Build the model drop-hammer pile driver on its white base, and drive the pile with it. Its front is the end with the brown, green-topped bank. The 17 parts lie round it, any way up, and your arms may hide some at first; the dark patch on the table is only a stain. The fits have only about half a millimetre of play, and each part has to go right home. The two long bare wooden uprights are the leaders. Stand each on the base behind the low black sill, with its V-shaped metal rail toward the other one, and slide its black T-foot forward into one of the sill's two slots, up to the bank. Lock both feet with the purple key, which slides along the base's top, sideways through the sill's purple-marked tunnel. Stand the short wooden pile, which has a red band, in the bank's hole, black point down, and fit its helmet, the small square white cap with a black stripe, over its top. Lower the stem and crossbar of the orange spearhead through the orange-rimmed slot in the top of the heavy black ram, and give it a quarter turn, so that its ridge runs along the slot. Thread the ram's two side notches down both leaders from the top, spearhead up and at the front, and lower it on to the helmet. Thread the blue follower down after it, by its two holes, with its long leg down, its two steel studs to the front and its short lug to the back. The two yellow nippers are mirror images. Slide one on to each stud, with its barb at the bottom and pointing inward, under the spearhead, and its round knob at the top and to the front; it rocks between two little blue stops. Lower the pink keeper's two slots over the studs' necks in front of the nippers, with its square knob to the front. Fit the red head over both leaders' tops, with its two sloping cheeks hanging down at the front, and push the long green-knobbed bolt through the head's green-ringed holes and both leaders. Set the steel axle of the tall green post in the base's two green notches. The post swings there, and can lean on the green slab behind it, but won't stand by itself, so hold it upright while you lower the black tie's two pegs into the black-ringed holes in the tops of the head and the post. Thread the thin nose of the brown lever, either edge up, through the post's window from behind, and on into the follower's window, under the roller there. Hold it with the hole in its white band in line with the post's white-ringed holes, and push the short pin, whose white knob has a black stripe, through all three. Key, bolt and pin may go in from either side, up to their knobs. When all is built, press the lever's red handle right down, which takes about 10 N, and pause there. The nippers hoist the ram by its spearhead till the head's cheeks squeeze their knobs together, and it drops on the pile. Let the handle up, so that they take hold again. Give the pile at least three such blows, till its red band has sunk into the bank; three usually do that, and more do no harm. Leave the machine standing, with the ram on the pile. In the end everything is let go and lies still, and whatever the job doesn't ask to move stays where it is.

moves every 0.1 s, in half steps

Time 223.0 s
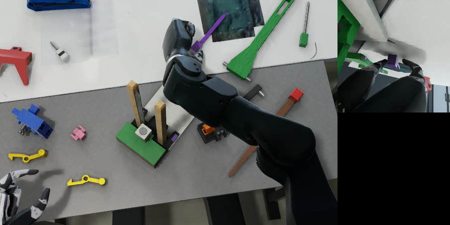C575 R516750356561569539434518573032e551692283 L442715273583509556457447573034e423729168

R502500500502498500466
R504500502502498500466
R504500502502500502486
R504500500502502502486
R504500500500502500486
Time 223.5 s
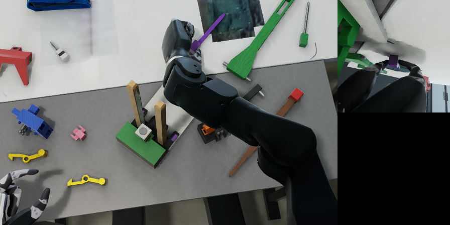C575 R516750356561569540433517572018e552692284 L442715273583509556457447573034e423729168

R504500500
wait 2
R500474502
R500450502
R501434512508488501490
R500424524516476502490
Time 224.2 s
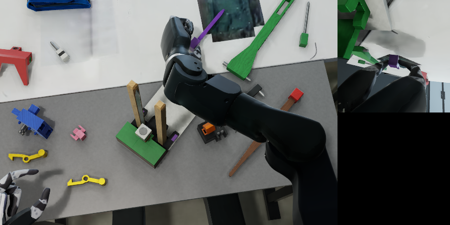C575 R515743356558568544430516569018e556689285 L442715273583509556457447573034e423729168

R512444521518468500490
R518460518518466498490
R519474508514466497490
R518476502514466497490
R517478492514466497490
